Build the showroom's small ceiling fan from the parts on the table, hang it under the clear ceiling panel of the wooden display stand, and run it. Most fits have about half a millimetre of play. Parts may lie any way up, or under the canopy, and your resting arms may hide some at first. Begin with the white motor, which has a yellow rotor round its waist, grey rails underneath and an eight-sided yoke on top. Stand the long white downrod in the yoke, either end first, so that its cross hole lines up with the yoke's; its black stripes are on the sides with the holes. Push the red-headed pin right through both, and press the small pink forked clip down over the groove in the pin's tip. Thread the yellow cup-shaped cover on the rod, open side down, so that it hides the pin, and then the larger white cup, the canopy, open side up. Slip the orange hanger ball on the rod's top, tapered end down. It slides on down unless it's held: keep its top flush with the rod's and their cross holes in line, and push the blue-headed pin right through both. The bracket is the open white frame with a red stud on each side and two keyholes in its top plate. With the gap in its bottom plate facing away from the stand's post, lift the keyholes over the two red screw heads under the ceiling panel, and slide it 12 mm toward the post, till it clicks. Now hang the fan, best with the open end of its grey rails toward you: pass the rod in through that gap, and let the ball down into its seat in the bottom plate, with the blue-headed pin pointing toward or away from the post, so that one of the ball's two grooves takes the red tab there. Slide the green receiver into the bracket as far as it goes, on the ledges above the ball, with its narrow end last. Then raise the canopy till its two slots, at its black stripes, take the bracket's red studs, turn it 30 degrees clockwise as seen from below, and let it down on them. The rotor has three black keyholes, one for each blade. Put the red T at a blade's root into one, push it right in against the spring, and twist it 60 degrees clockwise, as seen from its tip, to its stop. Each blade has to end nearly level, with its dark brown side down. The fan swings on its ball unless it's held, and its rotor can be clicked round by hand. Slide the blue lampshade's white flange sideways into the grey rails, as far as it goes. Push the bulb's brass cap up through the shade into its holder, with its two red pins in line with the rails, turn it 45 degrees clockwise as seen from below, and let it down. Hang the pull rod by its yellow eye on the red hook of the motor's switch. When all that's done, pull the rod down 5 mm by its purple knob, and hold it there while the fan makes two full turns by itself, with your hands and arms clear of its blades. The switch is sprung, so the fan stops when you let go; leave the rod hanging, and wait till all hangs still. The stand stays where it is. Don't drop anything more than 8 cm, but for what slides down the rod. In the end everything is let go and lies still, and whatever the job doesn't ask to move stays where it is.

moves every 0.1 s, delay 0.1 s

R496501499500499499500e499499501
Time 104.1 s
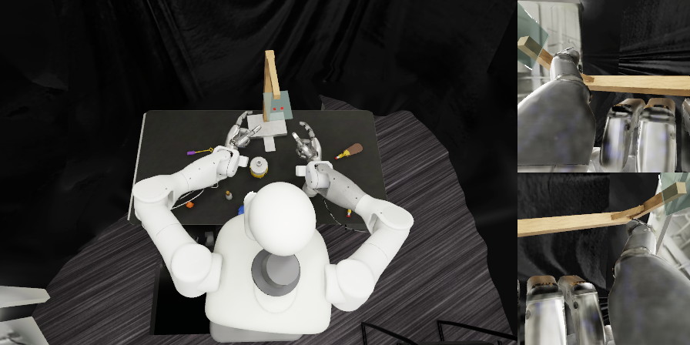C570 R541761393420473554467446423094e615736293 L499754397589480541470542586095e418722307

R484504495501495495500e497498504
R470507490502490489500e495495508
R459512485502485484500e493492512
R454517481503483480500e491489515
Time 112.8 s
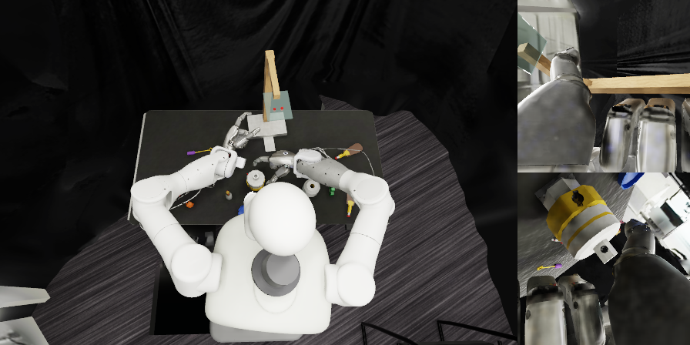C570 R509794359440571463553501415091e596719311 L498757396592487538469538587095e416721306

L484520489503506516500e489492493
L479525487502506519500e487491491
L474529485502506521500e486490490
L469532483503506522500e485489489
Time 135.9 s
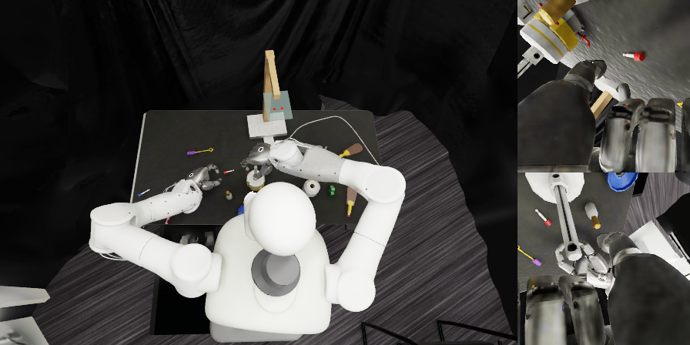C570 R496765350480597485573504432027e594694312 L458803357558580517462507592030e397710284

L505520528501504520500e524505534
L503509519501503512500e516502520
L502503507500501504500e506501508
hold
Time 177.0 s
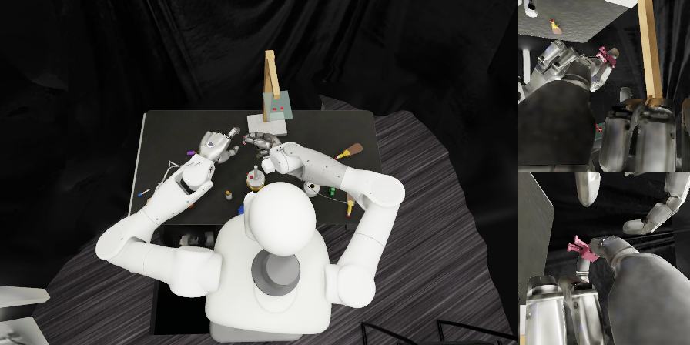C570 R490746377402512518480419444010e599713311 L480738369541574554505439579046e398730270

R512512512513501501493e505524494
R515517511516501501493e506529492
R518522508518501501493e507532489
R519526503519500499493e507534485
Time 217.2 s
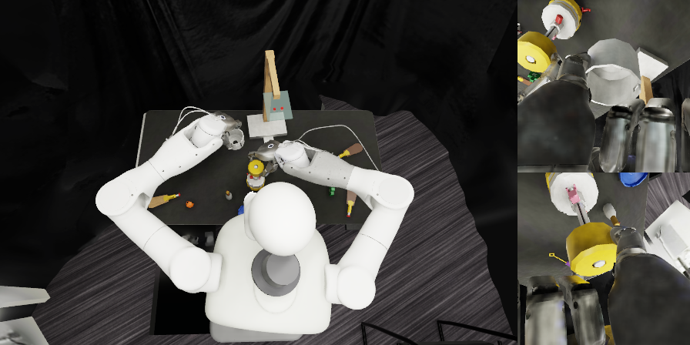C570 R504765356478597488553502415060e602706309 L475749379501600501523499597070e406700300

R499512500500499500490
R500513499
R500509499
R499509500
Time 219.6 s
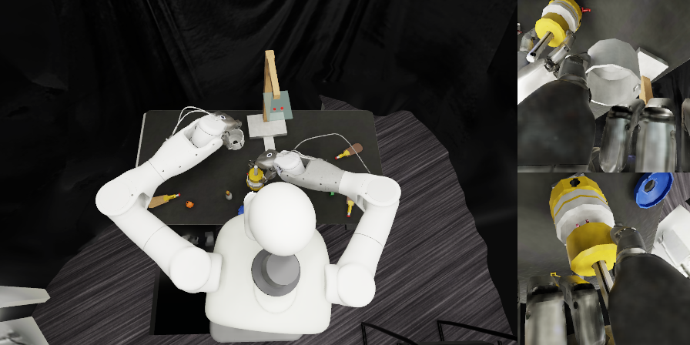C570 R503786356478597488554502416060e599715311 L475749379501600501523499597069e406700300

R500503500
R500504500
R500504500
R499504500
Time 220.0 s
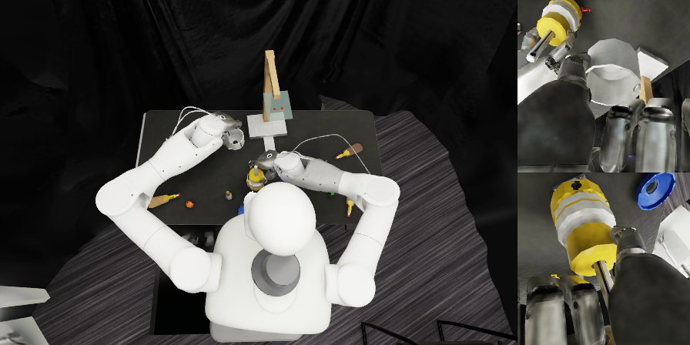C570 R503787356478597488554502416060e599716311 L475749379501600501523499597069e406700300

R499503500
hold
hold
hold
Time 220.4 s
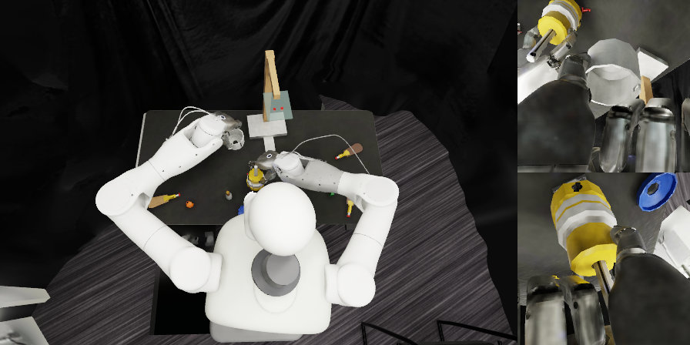C570 R503788356478597488554502416060e599716311 L475749379501600501523499597069e406700300

hold
R500500500499499500521
R500500500499499500521
R500500500500500500517
hold
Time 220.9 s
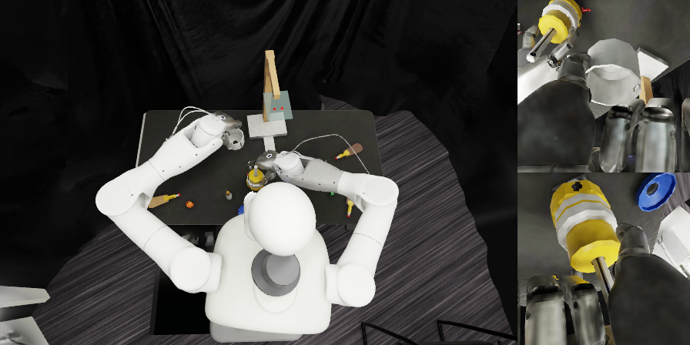C570 R503788356478597487554502416073e599716311 L475749379501600501523499597069e406700300

hold
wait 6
R500482501e504492499
R500449501e509478497
R501445500e510475496
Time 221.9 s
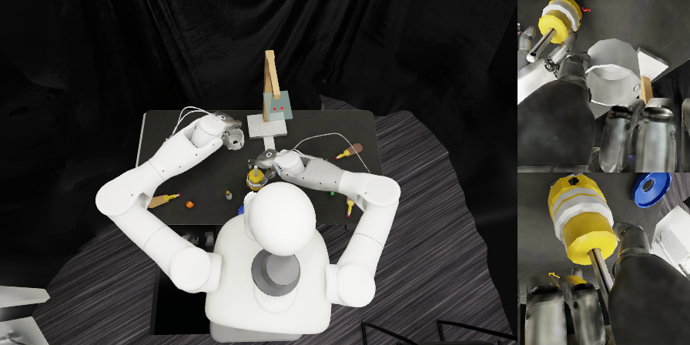C570 R503782356478597487555501416074e599714311 L475749379501600501523499597069e406700300

R501475500e505488498
R501496500
hold
hold
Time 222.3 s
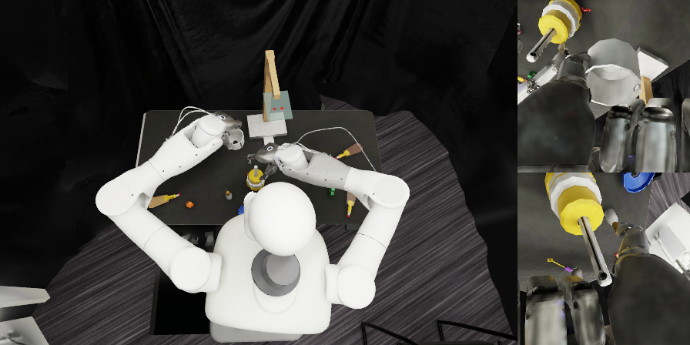C570 R503771356478597487555502416074e602709309 L475749379501600501523499597069e406700300

hold
R505502502499502503500e505503497
R518506506496508510500e519508488
R534509510493515516500e531514478
R544510512493518519500e536516470
R543510511496517517500e531513470
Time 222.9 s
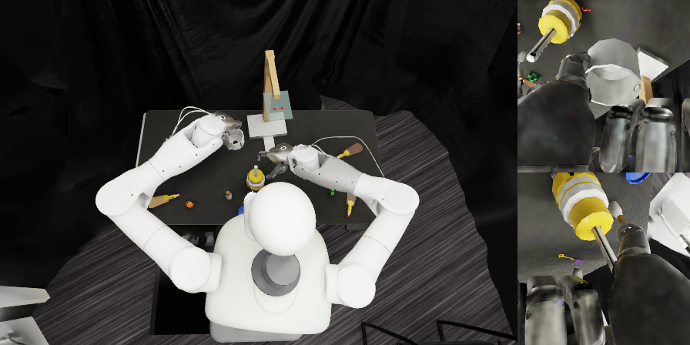C570 R514774359459590485540503408074e610712304 L475749379501600501523499597069e406700300

R531507507498512510500e520508479
R512502502499505504500e507503492
hold
hold
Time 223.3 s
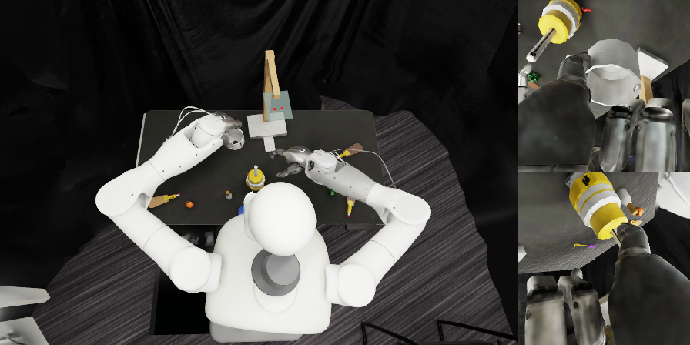C570 R524777362446583489526504404074e618716296 L475749379501600501523499597069e406700300

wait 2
L506497497500502499490e500499500
L520490488500509494490e499496499
L533481478499516490490e498493498
L535477472498519489490e498491498
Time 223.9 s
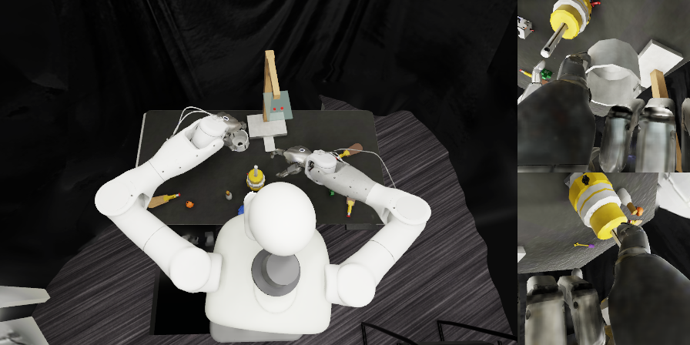C570 R524777362446583489526504404074e618716296 L482746375508600500533497594069e406699299

L531479472498518490490e498492497
L518486481499511494490e498495498
L506494493500504497490e499498499
hold
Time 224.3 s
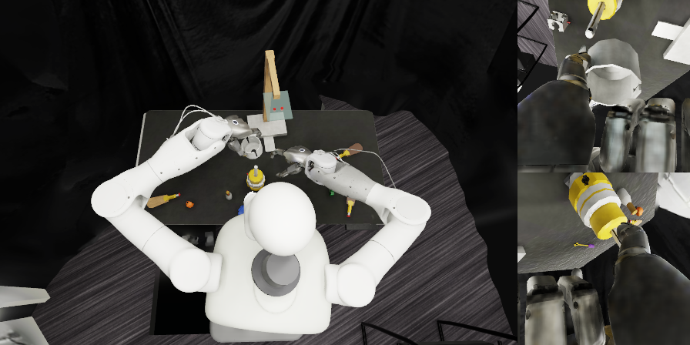C570 R524777362446583489526504404074e618716296 L493739366519598495552494585069e405696299

hold
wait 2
L503502497501504501490e501498501
L509507490504513504490e504495504
L514513481507523508490e507492507
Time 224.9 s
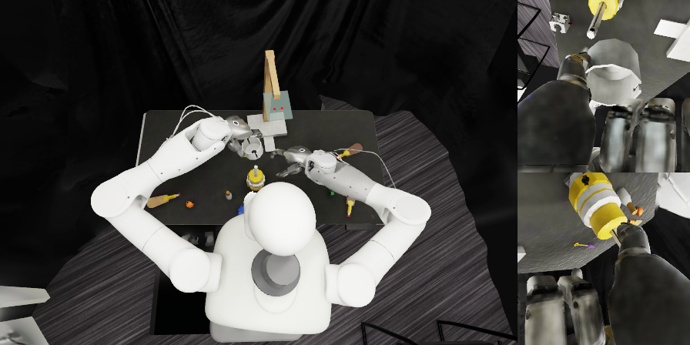C570 R524777362446583489526504404074e618716296 L494740365517598496557493582069e405696299

L511517476507528510490e508489508
L505517477505526511490e508489507
L501511485502517508490e506493505
L500504494501506503490e502497502
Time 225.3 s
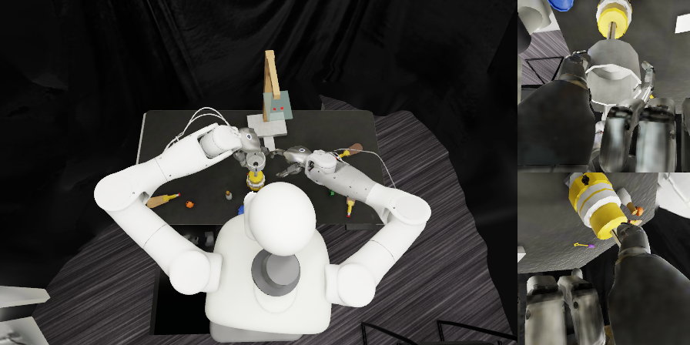C570 R524777362446583489526504404074e618716296 L497746356502600500583498555069e408692302

hold
hold
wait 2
L500502501
L500505501500500498490
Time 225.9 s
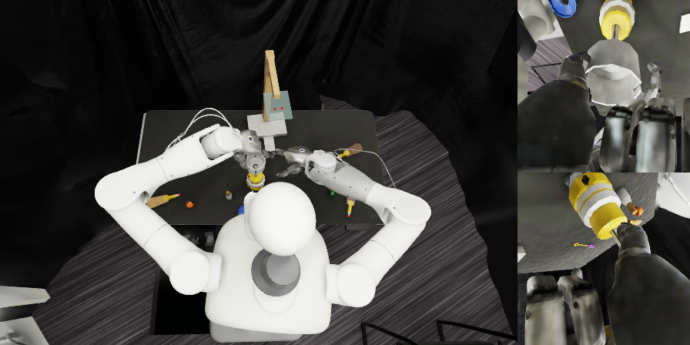C570 R524777362446583489526504404074e618716296 L497747355500600501585499553069e409691302

L500506500
L500505500
L500508500
L500513500
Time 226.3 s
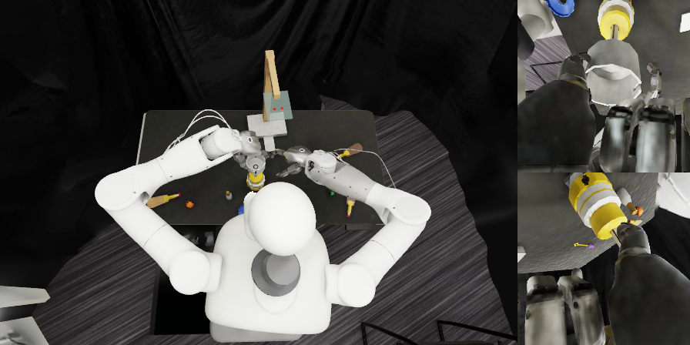C570 R524777362446583489526504404074e618716296 L497749355502600501585498553069e408692302

L500510500
L500509500
L501512500
L501514499
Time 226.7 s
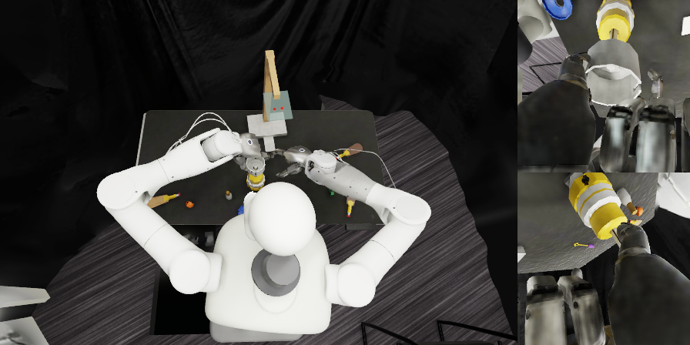C570 R524777362446583489526504404074e618716296 L497754355502600501585498553069e409694302

L500510499
L500510500
L500513500
L500513500
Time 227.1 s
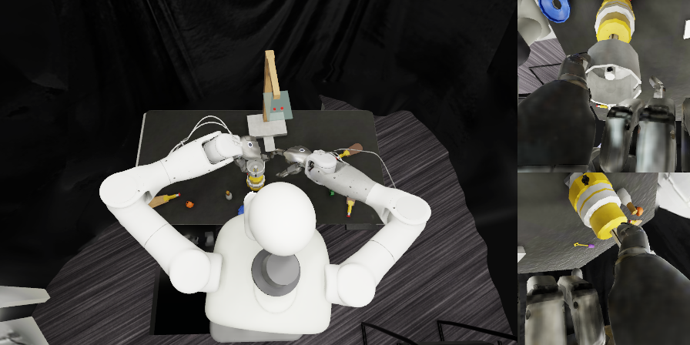C570 R524777362446583489526504404074e618716296 L497759355502600501585498553069e409695303

L500510500
L501509499
L500509500
L500508500
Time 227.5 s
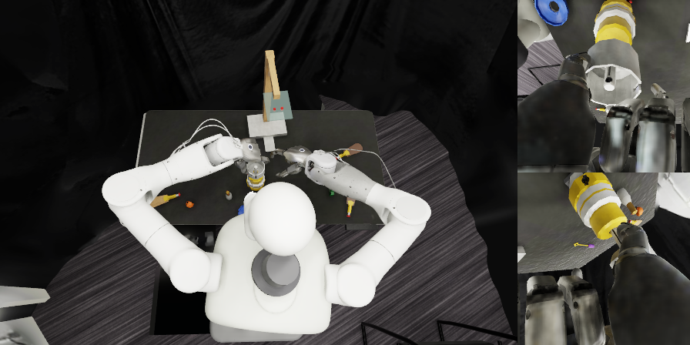C570 R524777362446583489526504404074e618716296 L497763355502600501585498553069e409697304

L500507500
L500507500
L501507499
L501505499
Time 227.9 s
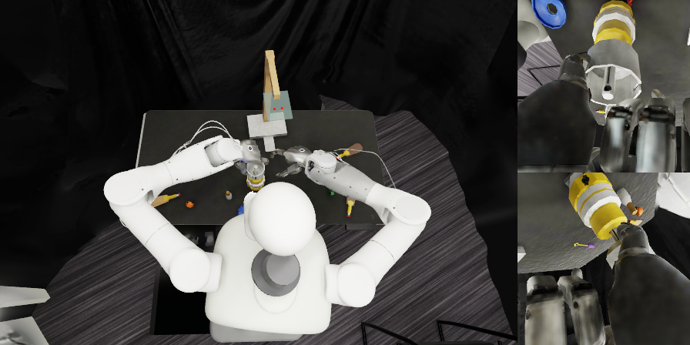C570 R524777362446583489526504404074e618716296 L497766355502600501585498553069e410698304

L500504500
L500504500
L500504500
L500505500
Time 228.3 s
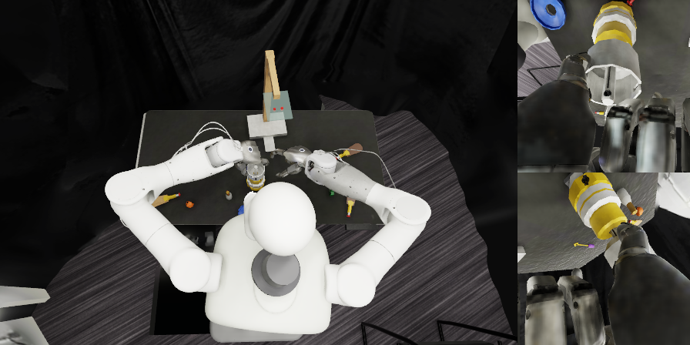C570 R524777362446583489526504404074e618716296 L497768355502600501585498553069e410699304

L500505500
L500504500
L501504499
L501505499
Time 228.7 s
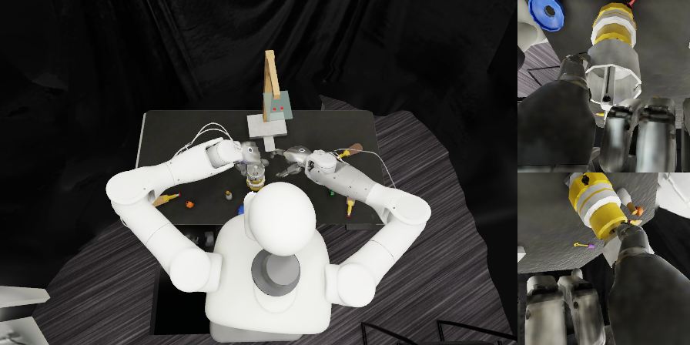C570 R524777362446583489526504404074e618716296 L497770355502600501585498553069e410699304

L500505500
L500504500
L500504500
L500503500
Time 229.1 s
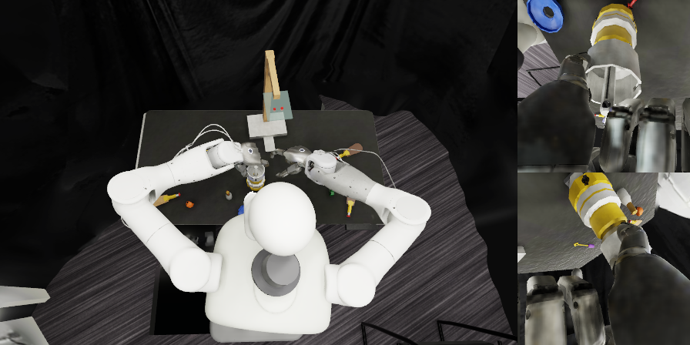C570 R524777362446583489526504404074e618716296 L497772355502600501585498553069e410700305

hold
hold
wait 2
L500500500500499501524
L500500500500499501524
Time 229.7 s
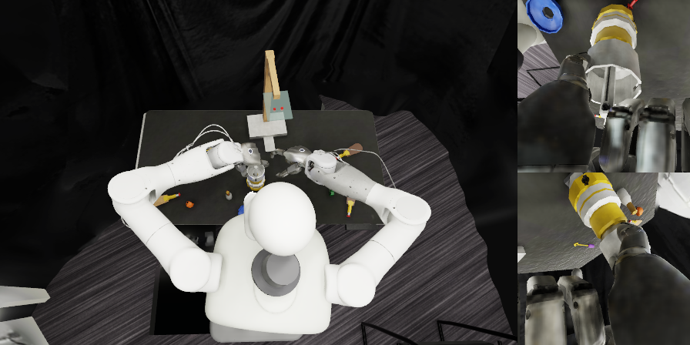C570 R524777362446583489526504404074e618716296 L497772355502600501585498553070e411700305

L500500499500500500517
hold
hold
hold
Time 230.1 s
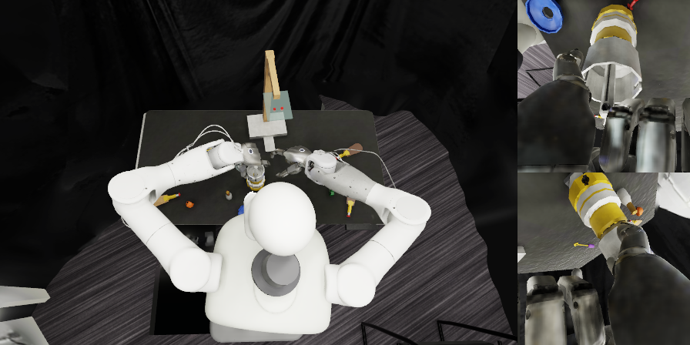C570 R524777362446583489526504404074e618716296 L497772355502600501585498553086e411699305

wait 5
L500487510e502495502
L499455528e507483505
L501429536e509475506
L502439525e508479505
L502474508e504491502
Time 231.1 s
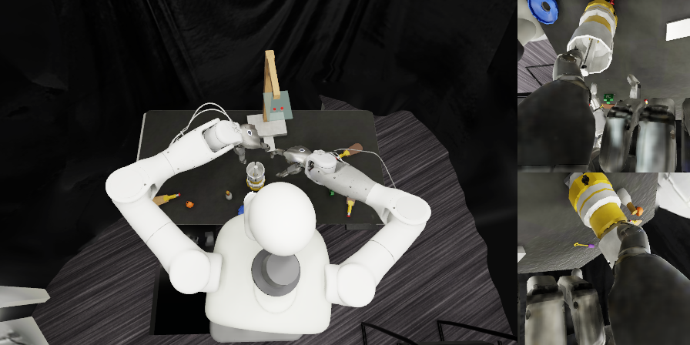C570 R524777362446583489526504404074e618716296 L497752366501600501584498554086e413694307

L501496501
hold
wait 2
L494506500499499499500e497501498
L477521502498496498500e489504491
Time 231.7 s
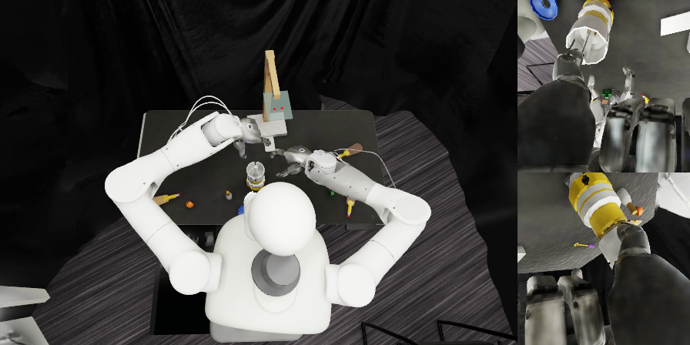C570 R524777362446583489526504404074e618716296 L496749367502600501584498554086e413692306

L455541502496491498500e480507482
L436556496495487497500e473509473
L422565485495484495500e469510465
L414570472494481494500e468510458
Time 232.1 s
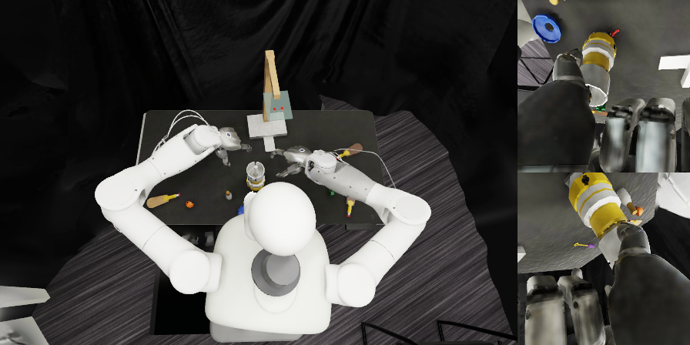C570 R524777362446583489526504404074e618716296 L474769365507600496575498566086e405695297

L413568457493479494500e471509454
L418561445494478494500e475506452
L428551439495479495500e480504453
L442539441496481496500e486502459
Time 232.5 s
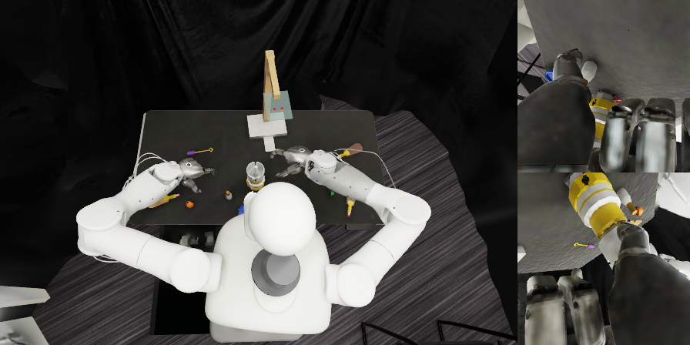C570 R524777362446583489526504404074e618716296 L439797344518598490551499586086e394698278

L459526452498485497500e491501468
L477514471499491498500e496500481
L492505490500497499500e499500494
hold
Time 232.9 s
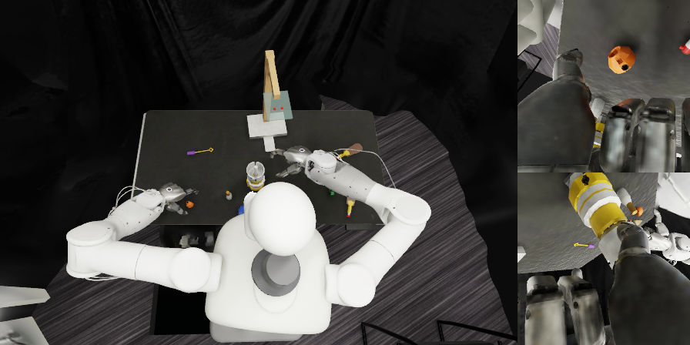C570 R524777362446583489526504404074e618716296 L424807326524597491535500594086e390699266

hold
hold
hold
L500506500500500500460
L500512500500500500460
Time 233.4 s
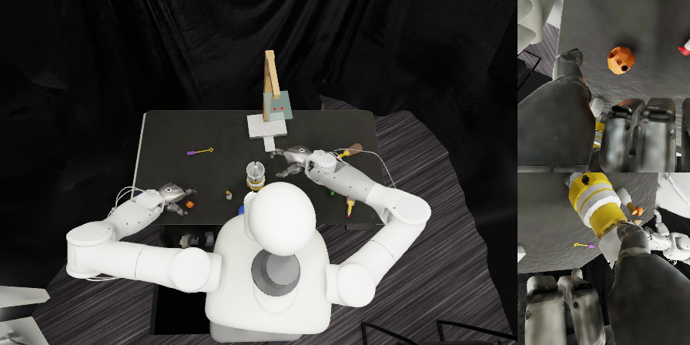C570 R524777362446583489526504404074e618716296 L424808326524597492535499594075e390699266

L501513499499500500486
L501509499
L501509500
L500511500
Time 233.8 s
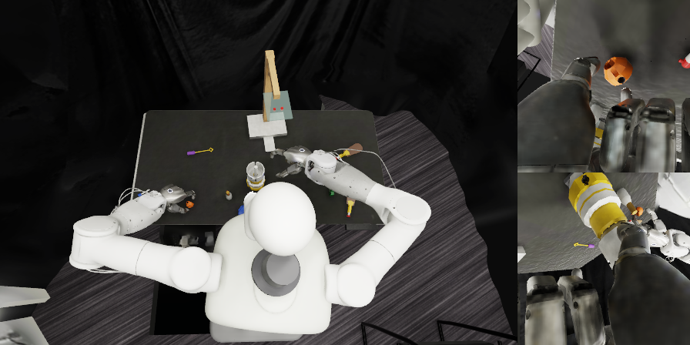C570 R524777362446583489526504404074e618716296 L424812326524597491535500594046e391700271

L501508500
L501504500500500500490
L500503500500500500490
L500503499500500500488
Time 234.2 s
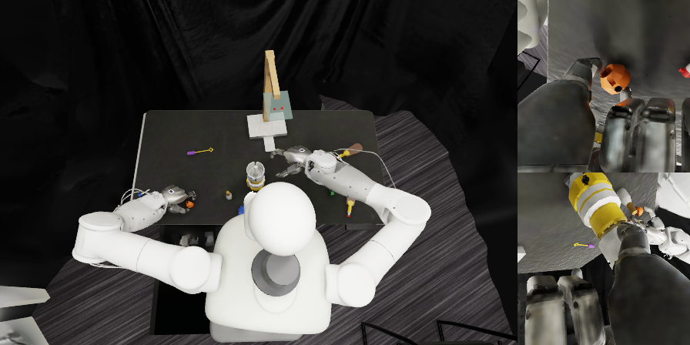C570 R524777362446583489526504404074e618716296 L424815326524597491535500594039e392701275

L500502499500500500492
L500501500500500500471
L500501500500500500474
L500501499500500500492
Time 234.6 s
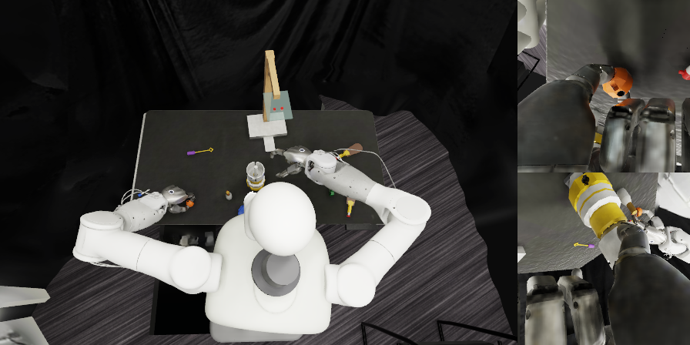C570 R524777362446583489526504404074e618716296 L424816326524597491535499594012e392702275

L500501500500500500492
L499501500500500500492
L499495499
L500488499
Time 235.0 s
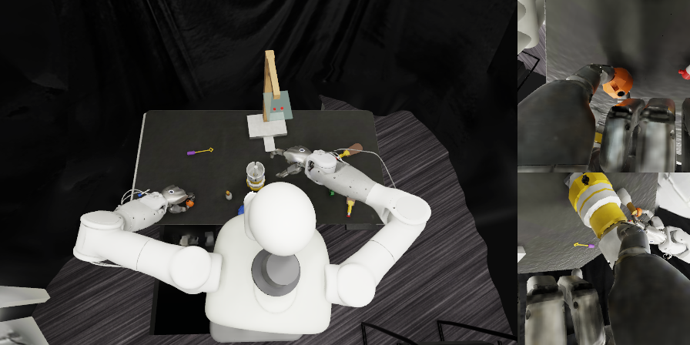C570 R524777362446583489526504404074e618716296 L424815326525597492535499594012e392701275

L500486500
L499486500
L499486500
L500487500
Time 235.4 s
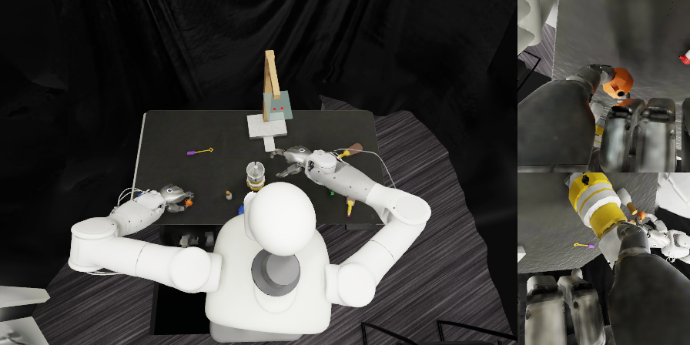C570 R524777362446583489526504404074e618716296 L424810326524597491535500594012e391699269

L500493500
hold
hold
hold
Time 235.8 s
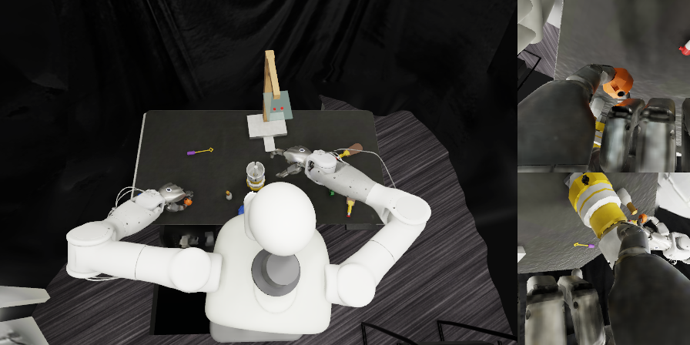C570 R524777362446583489526504404074e618716296 L424807326524597492535499594011e390699266

L500506500
L500512500
L501514500
L501513500
L501512499
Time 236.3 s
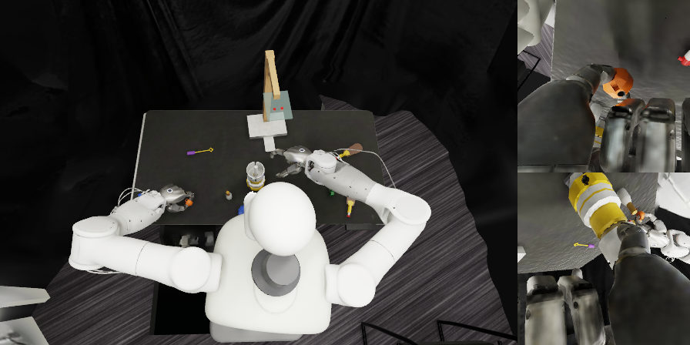C570 R524777362446583489526504404074e618716296 L424812326525597492535499594011e391700271

L500511499
L500509500
L500504500500500500539
L500501500500500500539
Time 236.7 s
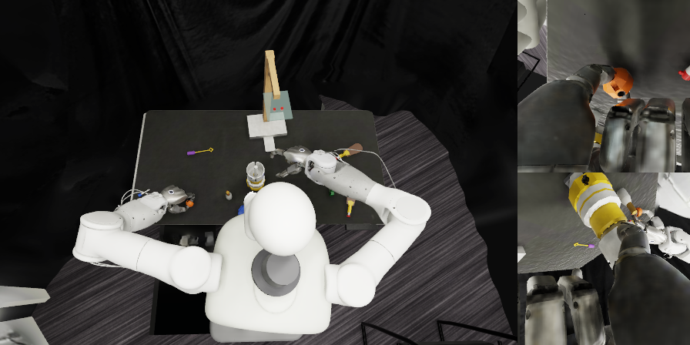C570 R524777362446583489526504404074e618716296 L424816326525597492535499594014e392702275

L500501499499500501525
hold
hold
hold
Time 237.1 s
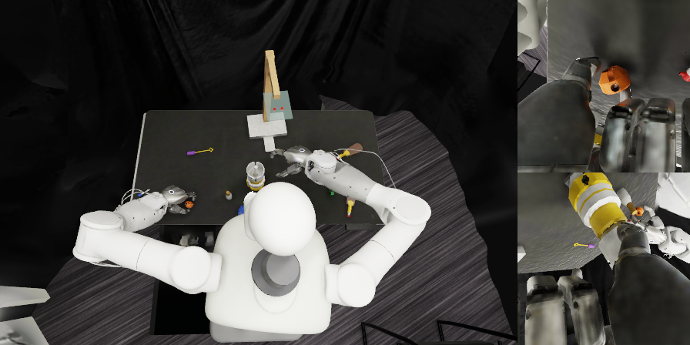C570 R524777362446583489526504404074e618716296 L424816326524597491535500594043e393702275

hold
L500494500
L500488500
L500486501
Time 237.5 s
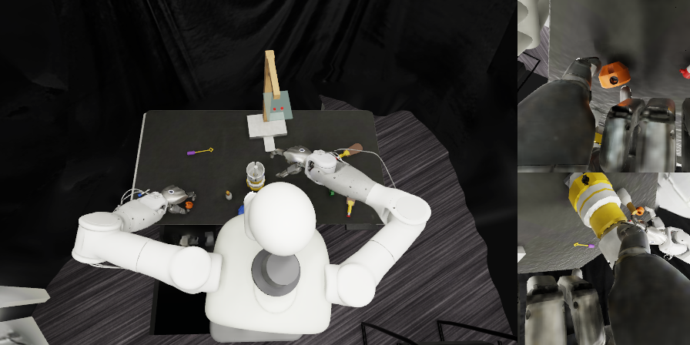C570 R524777362446583489526504404074e618716296 L424814326524597491535500594043e392701273

L500486501
L500486500
L500487500
L499493500
